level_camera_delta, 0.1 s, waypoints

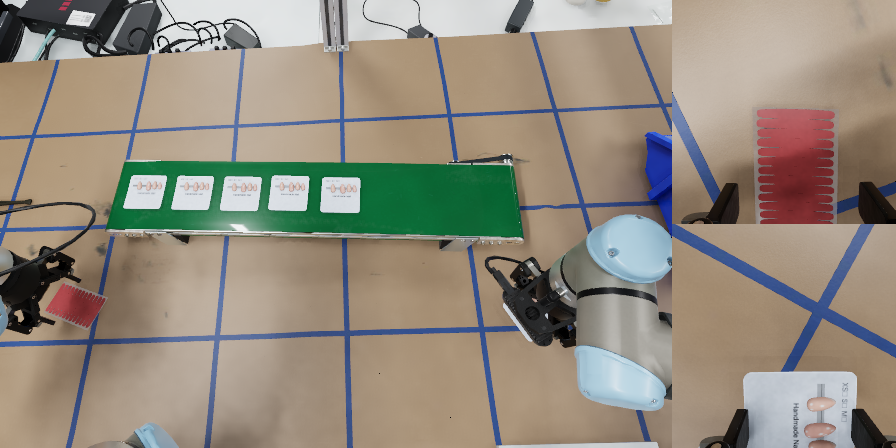R 298 755 162, 0 100 0, -49 0 87, 72. L -550 769 198, 0 100 0, 34 0 94, 79. Camera 811, -5 91 40, 100 5 0

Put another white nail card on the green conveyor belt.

R500500501500500501492 L500499500501500500499
